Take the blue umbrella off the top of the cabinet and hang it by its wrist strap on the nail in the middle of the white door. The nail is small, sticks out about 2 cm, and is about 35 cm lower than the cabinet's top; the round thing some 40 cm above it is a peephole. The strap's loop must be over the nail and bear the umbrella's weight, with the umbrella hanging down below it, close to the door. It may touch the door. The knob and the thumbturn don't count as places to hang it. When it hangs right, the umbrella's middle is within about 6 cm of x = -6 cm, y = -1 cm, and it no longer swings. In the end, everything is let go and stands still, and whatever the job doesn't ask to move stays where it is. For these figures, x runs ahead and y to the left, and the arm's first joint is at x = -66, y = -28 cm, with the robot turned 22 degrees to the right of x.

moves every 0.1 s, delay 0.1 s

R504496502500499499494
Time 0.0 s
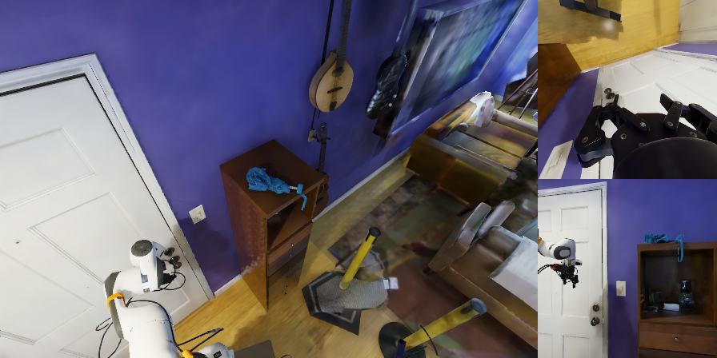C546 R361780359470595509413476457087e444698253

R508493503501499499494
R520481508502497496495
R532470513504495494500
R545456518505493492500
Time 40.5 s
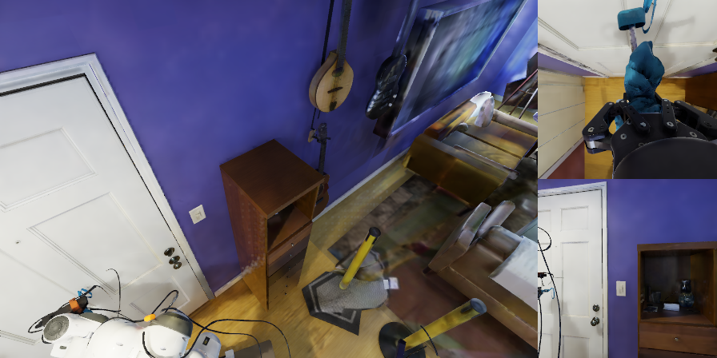C546 R308803311471594519575510566057e431695272

R500502501
R498502503
R495502507
R491502511
R489503513
R486504514
R484505512
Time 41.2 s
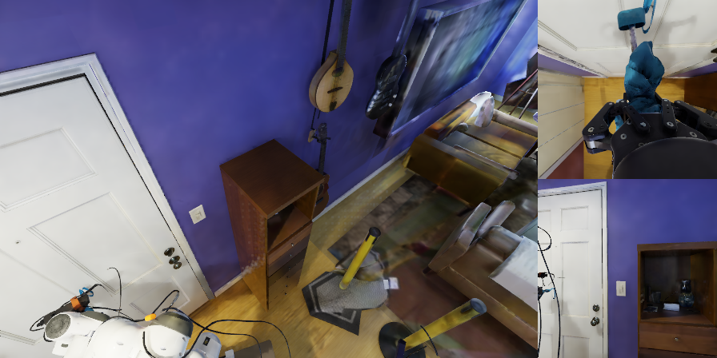C546 R309803313471594519575510566057e431695273

R482506511
R482507511
R481507512
R482507511
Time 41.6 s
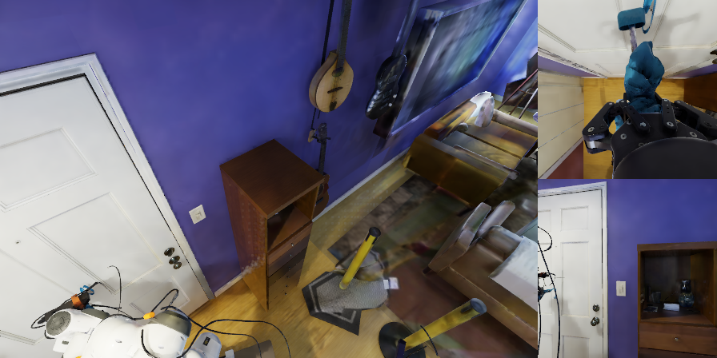C546 R308804315472594519575509565057e429696273

R482506511
R483505508
R484504507
R485503505
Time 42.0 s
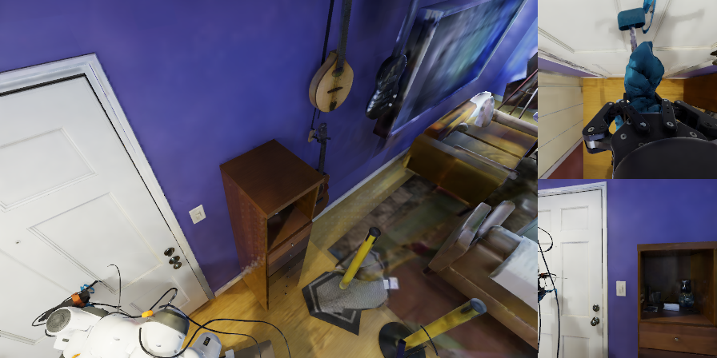C546 R307805317472594519575509565057e427696274

R486503505
R486503505
R487503505
R488504504
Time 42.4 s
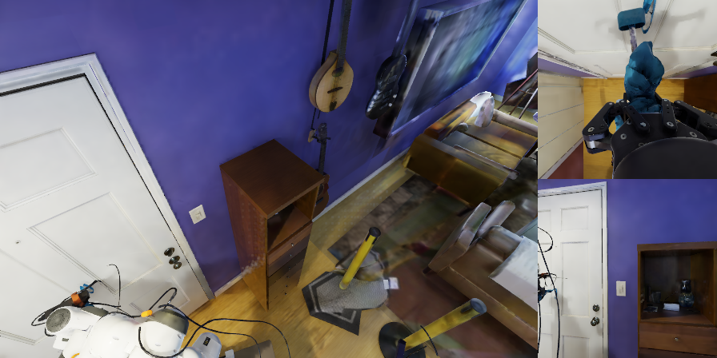C546 R306805317472594519575509565057e426696275

R491503503
R495502501
R498500499
R500499498
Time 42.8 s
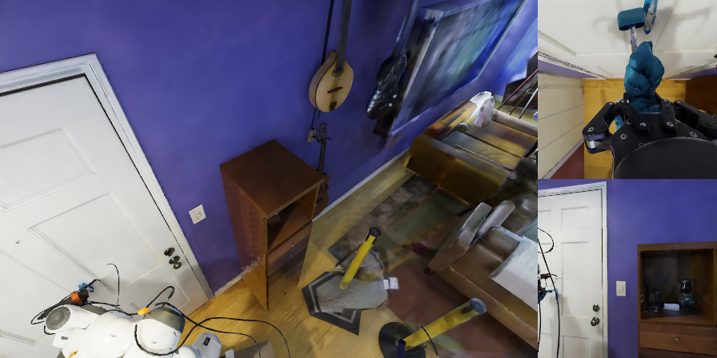C546 R303806318471594519575510565057e424696276

R500497499
R501498499
R501498499
R502499499
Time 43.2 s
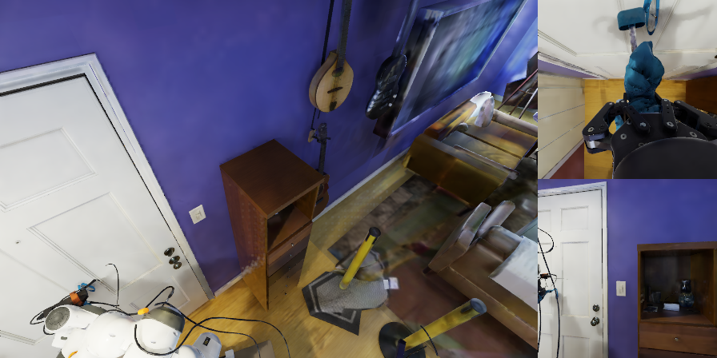C546 R303806318471594519575510566057e423696276

R502499499
R502499499
R502499499
R502499499
R502499500
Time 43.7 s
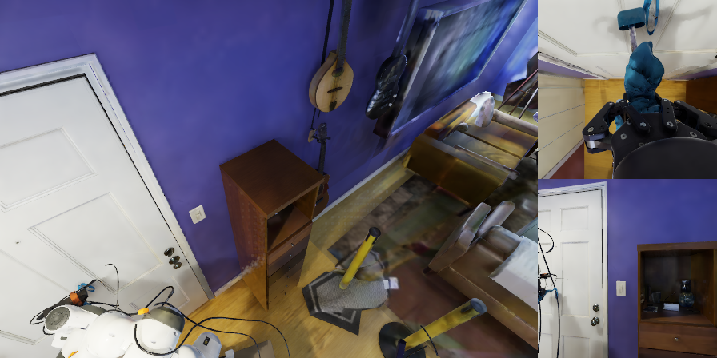C546 R303806318471594519575510566057e423696276

R502499500
R502499500
R502499500
R503500500
R503500500
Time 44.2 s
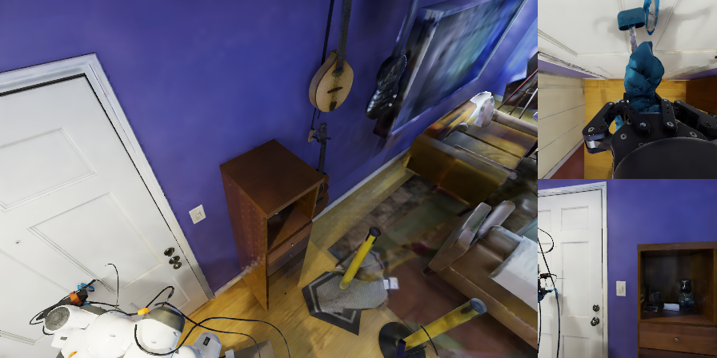C546 R303805318471594519575510566057e423696276

R503501500
R503501500
R503501500
R503501499
R502501499
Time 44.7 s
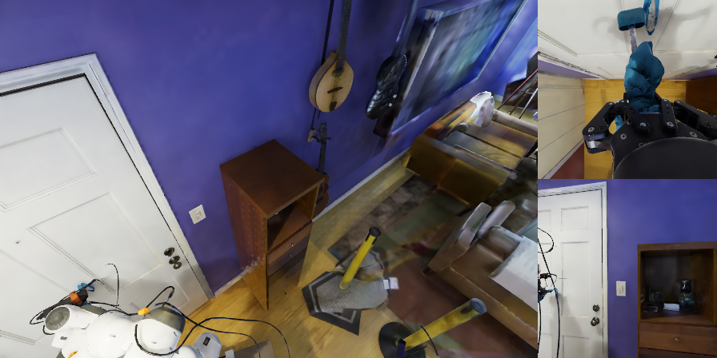C546 R303805318471594519575510566057e424696276

hold
hold
hold
hold
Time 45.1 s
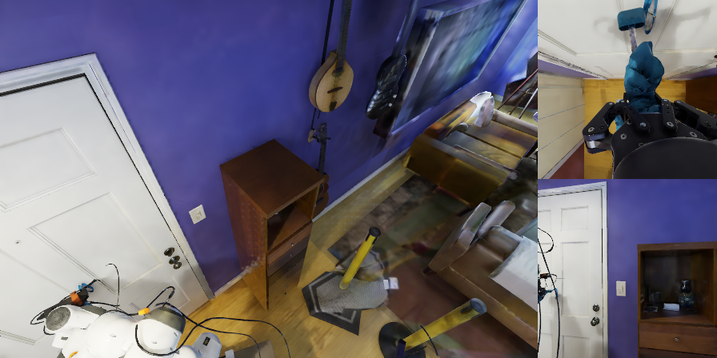C546 R303805318471594519575510566057e424696276

R498499500502500500490
R496499500503500501490
R491505499507499502490
R486511499511498503490
R486519500513494501490
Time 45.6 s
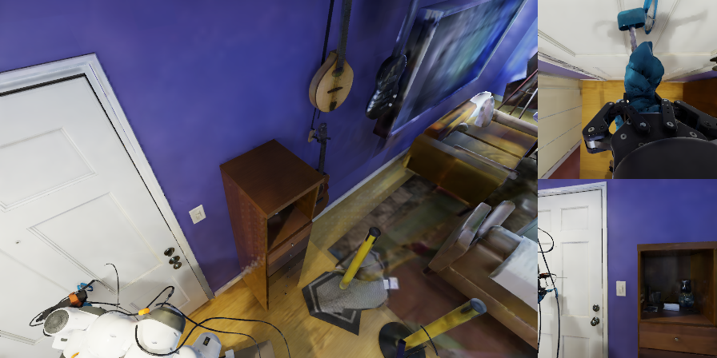C546 R303805319471593523574507567057e424696276

R487526502514491498490
R492523503508490493490
R495516503503490489490
R493503498496494486490
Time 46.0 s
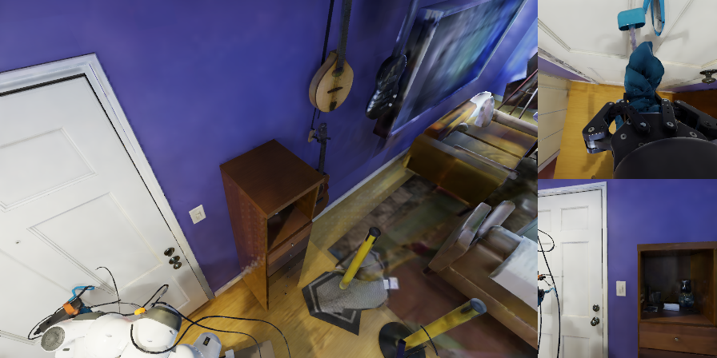C546 R303810318472590533568494573057e421697276

R489493492492498484490
R483490487490501486490
R480494485491502489490
R479500486492503491490
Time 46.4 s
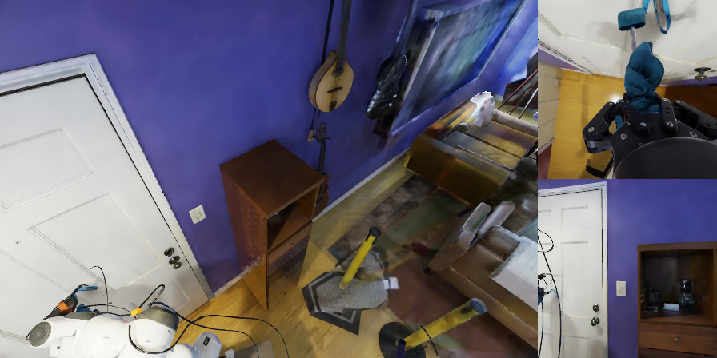C546 R304808317484594529566488574057e419697277

R481505487492503492490
R482506489493503493490
R482506490493503494490
R482506489493504494490
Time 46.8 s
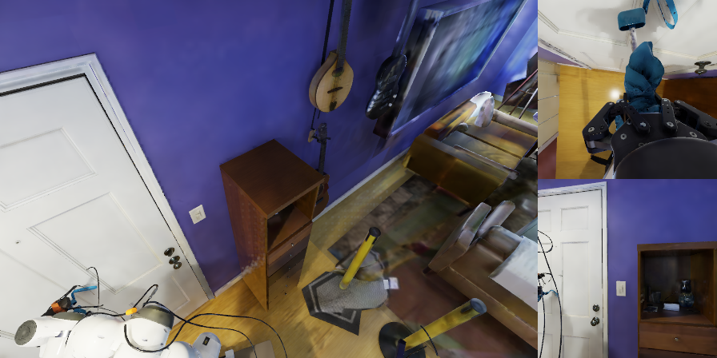C546 R302806314492596526568487572057e415698277

R484506490494503495490
R485506492495502497490
R487506493496501498490
R488506494496501499490
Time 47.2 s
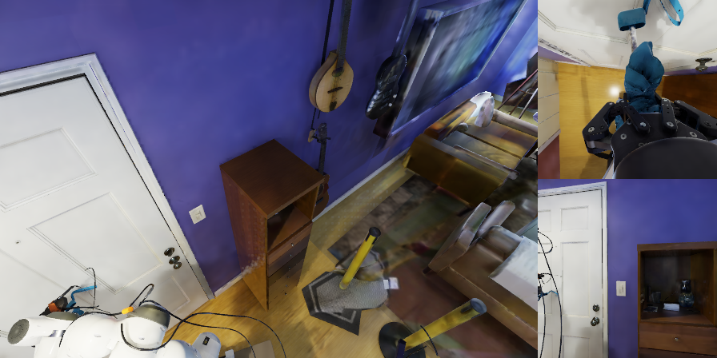C546 R300806313495597524569486571057e412699278

R490506494496501499490
R490505494496501499490
R491505496497501499490
R493504498
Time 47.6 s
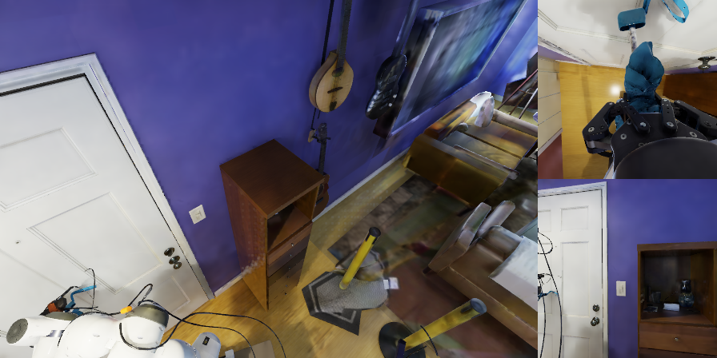C546 R299807312496597522569487571057e411699279

R496502500
R499501501
R501499502
R502498502
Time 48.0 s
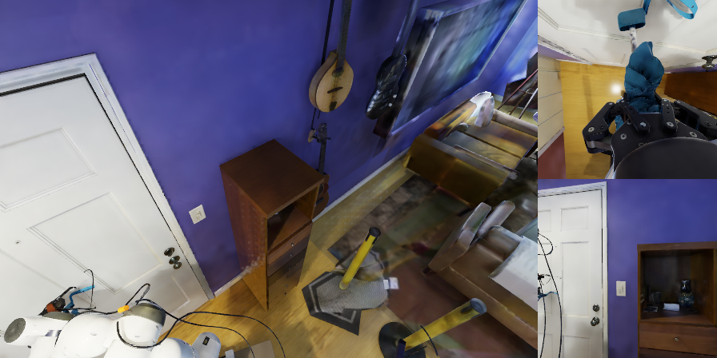C546 R297808311497598521569487571056e409700279

R502498501
R502498501
R502499500
R502499500
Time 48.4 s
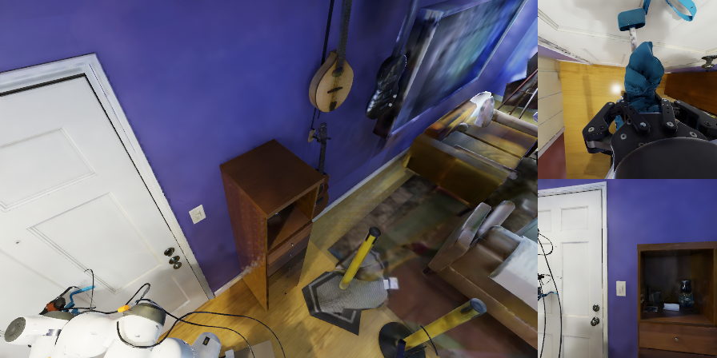C546 R297808312497598520569487571056e409700280

R502499500
R502499500
R502499500
R502499500
R502499500
R502499500
R502499500
R502500500
R502500500
R502501499
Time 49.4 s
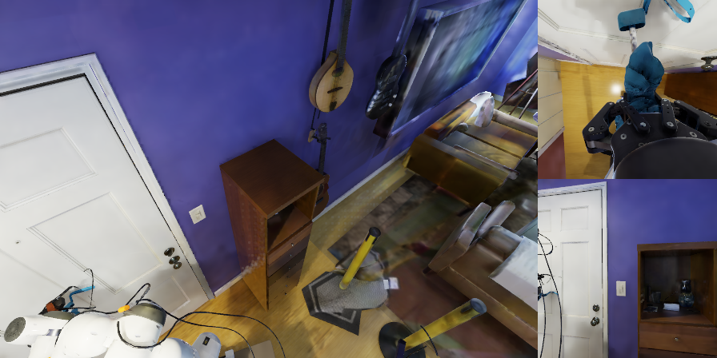C546 R297808312497598521569487571056e409700279

R502501499
R500503497500501498490
R497504495500503496490
R491513490501507491490
R484522486503512487490
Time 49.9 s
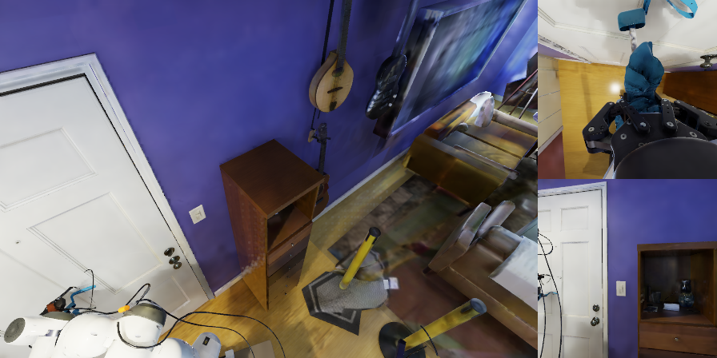C546 R299808311500598521569485571056e408701279

R476535486507515487490
R470546489512517488490
R472540495511513491490
R476543501514512494490
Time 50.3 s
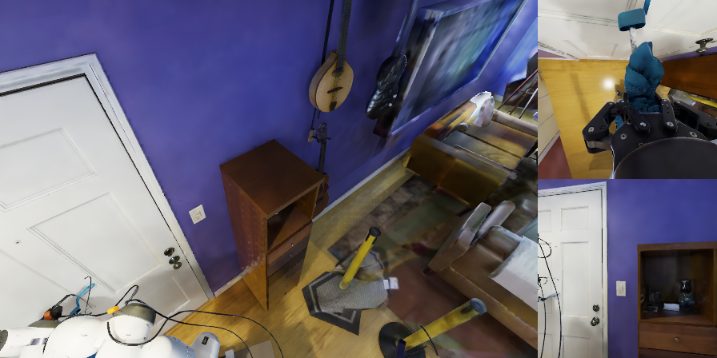C546 R298815306514596524575474561056e399705280

R480544507517512496490
R483532510515509498490
R486536511517508500490
R488539513520508502490
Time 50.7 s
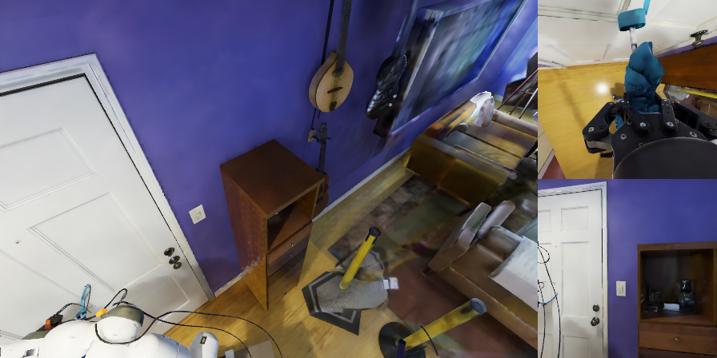C546 R296827305522592532579464550056e388711281

R489531512517506502490
R491536514518504504490
R492539517521502506490
R491532515517501506490
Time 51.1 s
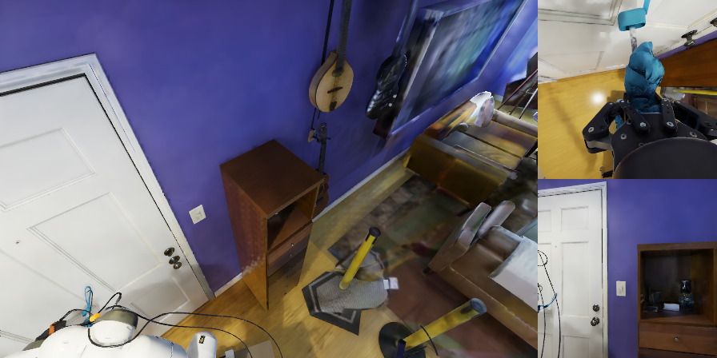C546 R297835308523586545582458539056e383715279

R494537517519500508490
R496539520521498510490
R496541525523497512490
R496543526524496513490
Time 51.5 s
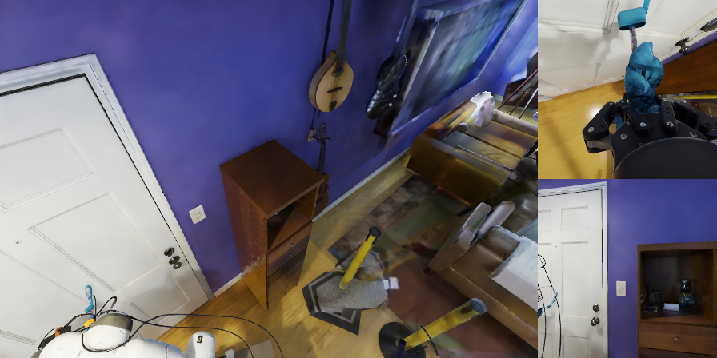C546 R297844313519578559585456530056e378719277

R494541527524494515490
R491538528524493516490
R490535529523492516490
R489532530523491516490
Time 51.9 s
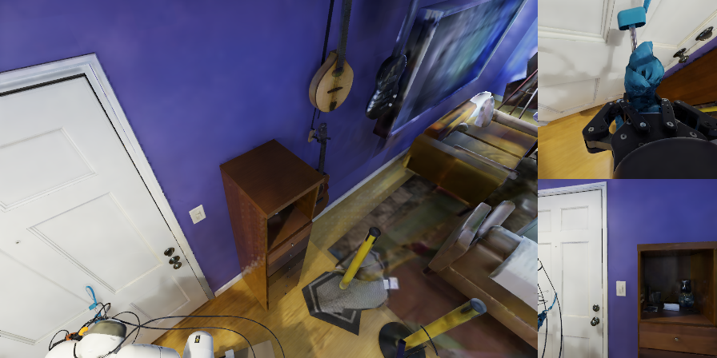C546 R298854321507564577588460525056e373725273

R487529531522490516490
R485527531522489516490e475539484
R484524532522489517490e476541484
R482521533522489516490
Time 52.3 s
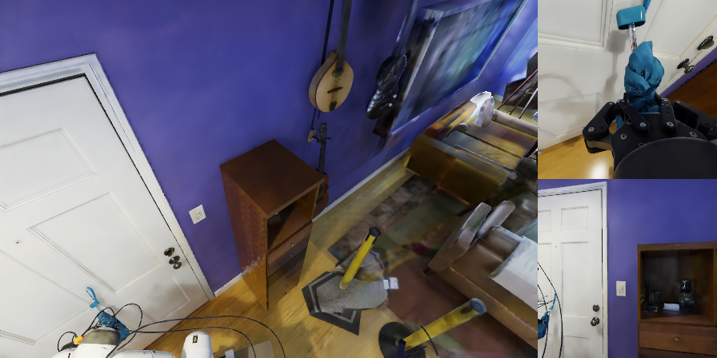C546 R296861331493546588591467525056e367733269

R483515524516492513490
R480513521516491512490
R477509518515490512490
R477508517515490511490
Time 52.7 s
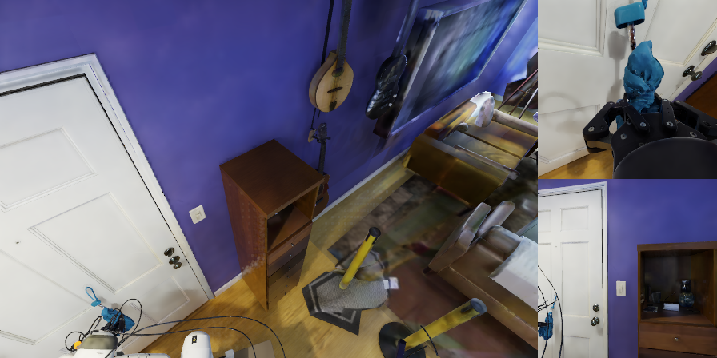C546 R295865339483531594593473526056e363741267

R479507512512491509490
R479506510511492508490
R479504509510492507490
R479503509510492507490
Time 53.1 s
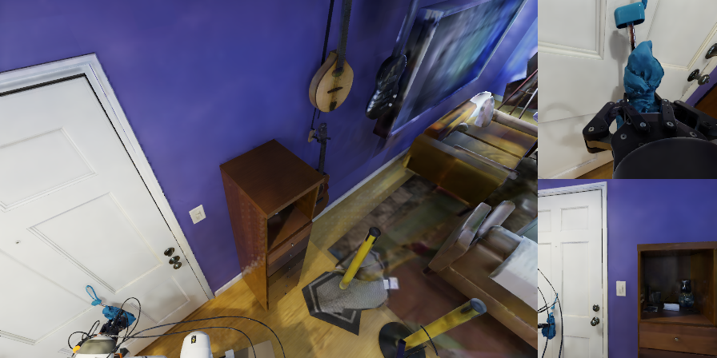C546 R293867344478521595593476527056e360747266

R480504508510492507490
R481504508510492506490
R481504507509492506490
R481504506509491506490
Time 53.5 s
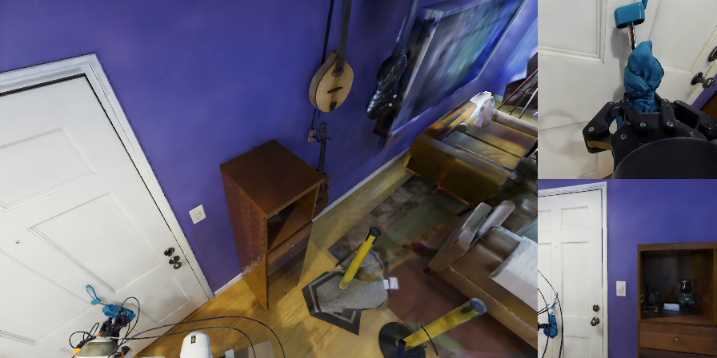C546 R292867347475514596594478528056e359751265

R482504503507492505490
R483503501506493504490
R485503499505494503490
R485502498504494503490
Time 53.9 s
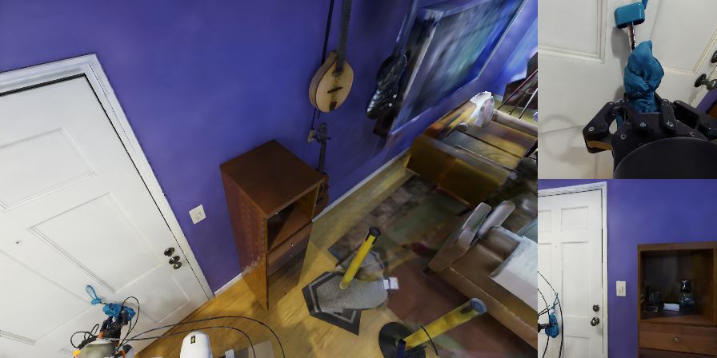C546 R291867348472510596593479529056e358754264

R486502498504494503490
R487501498504494503490
R489502498503495502490
R493503498502497501490
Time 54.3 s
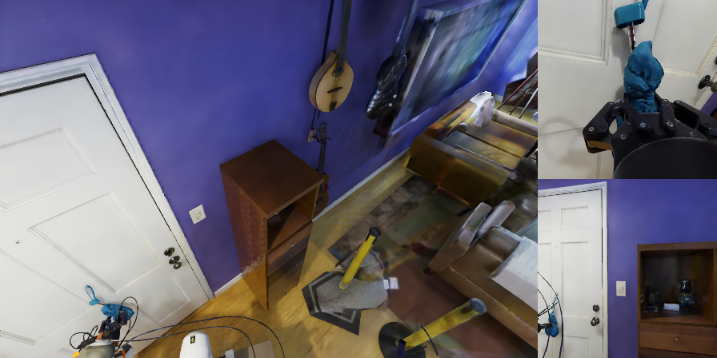C546 R288867348469508595593480532056e357755263

R496502499
R498501500
hold
hold
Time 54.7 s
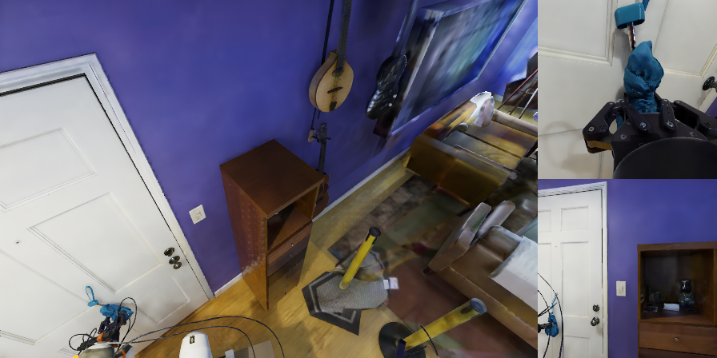C546 R287867348467505594592481533056e357758262

hold
hold
hold
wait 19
R501499501500500500531
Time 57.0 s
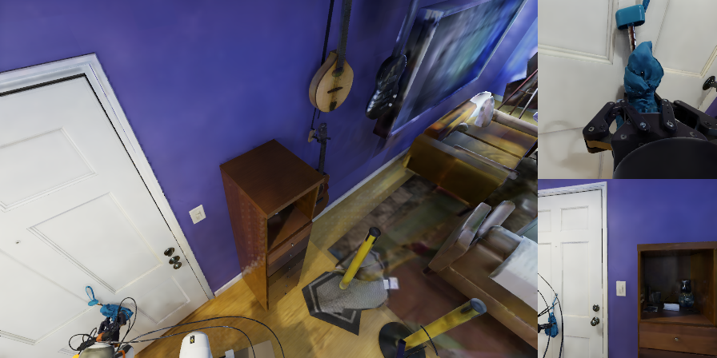C546 R287868348467506594592481533055e357757262

R502499501500500500531
R501499501500500500531
R501500500500500501522
R501500500500500501513
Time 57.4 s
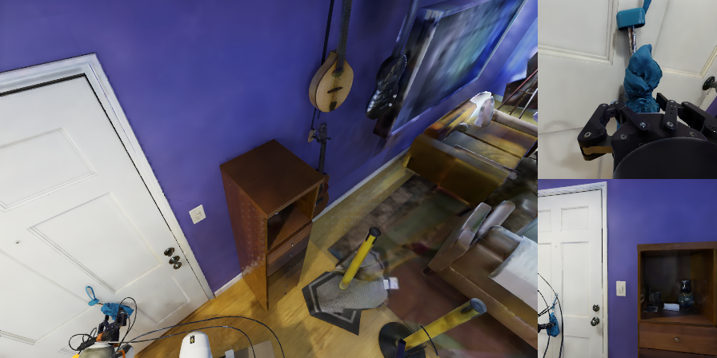C546 R287868348467506594592480533078e357757262

hold
hold
hold
hold
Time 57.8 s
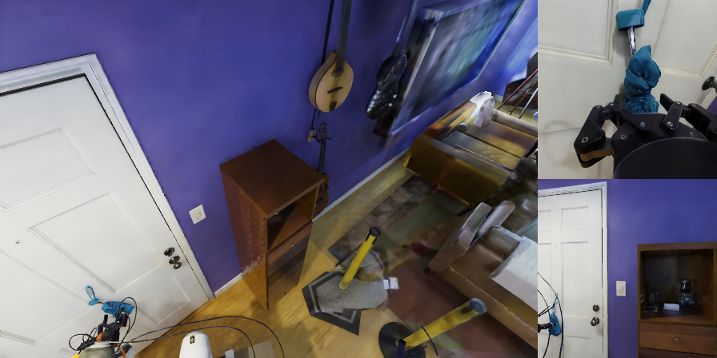C546 R287868348467506594592480533086e357757262

hold
hold
hold
hold
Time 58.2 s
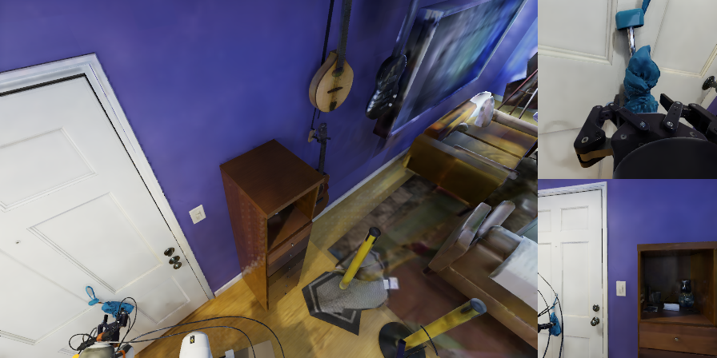C546 R287868348467506594592481533086e357757262

R501500496
R503500493
R507499482
R510497472
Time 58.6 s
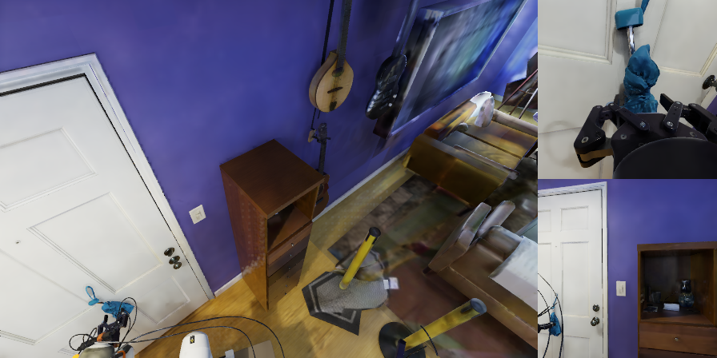C546 R287868347467507594592481533086e357757262

R514494460
R518492454
R517491463
R517491467
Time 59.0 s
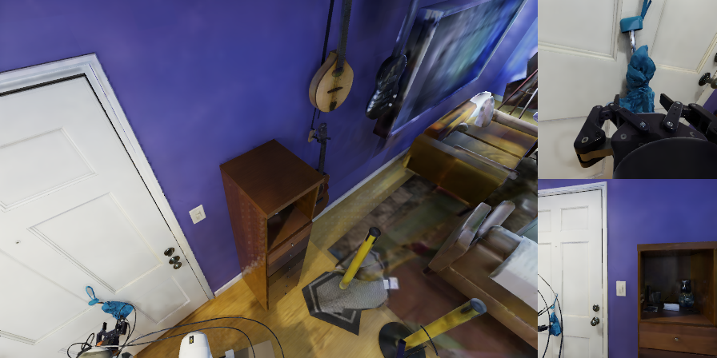C546 R290869337466508594592481535086e358755258

R517491473502502500500
R516492476502503500500
R514492481502503500500
R512493483502503501500
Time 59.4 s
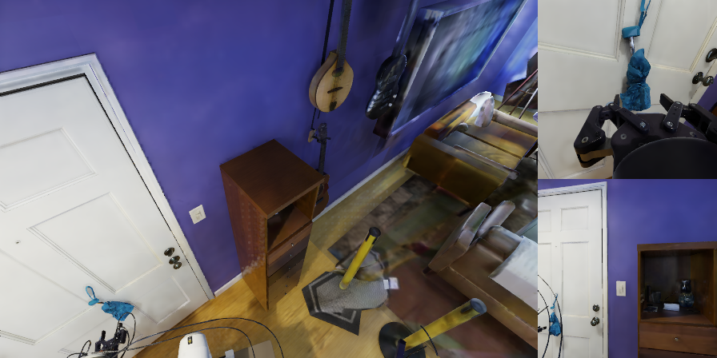C546 R293868328465508593592481536086e360752254

R511493486502502500500
R511493488
R510494489502502500500
R510494489502503501500
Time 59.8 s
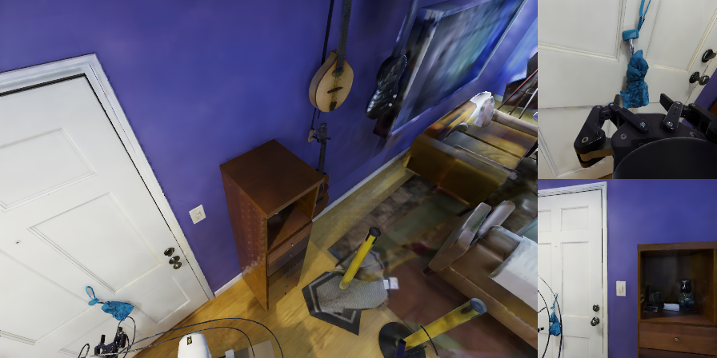C546 R295868324465508593591481536086e361751252

R508494491502503501500
R508494491502503501500
R508494491502502501500
R508494493
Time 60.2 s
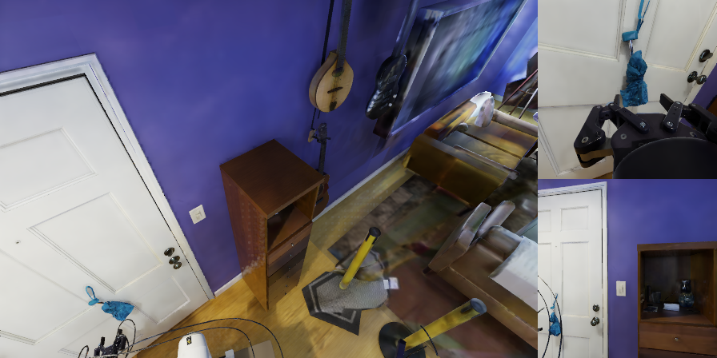C546 R296867321465508594592481535086e361751251

R507494495
R507494497502503500500
R506495498502503500500
R506495499502503500500
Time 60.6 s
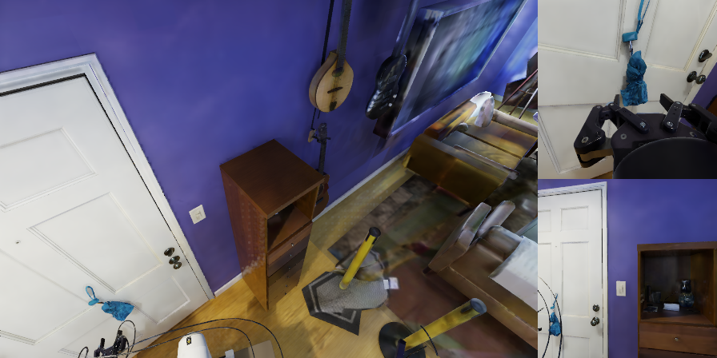C546 R296867320466507594592481535086e362751250

R504496498
R502497498
R501498499
hold
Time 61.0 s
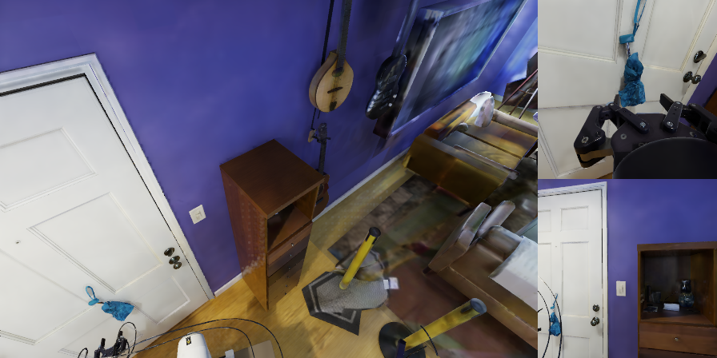C546 R298866320467506594593482533086e362750250

hold
R499500502
R499500502
R499500502
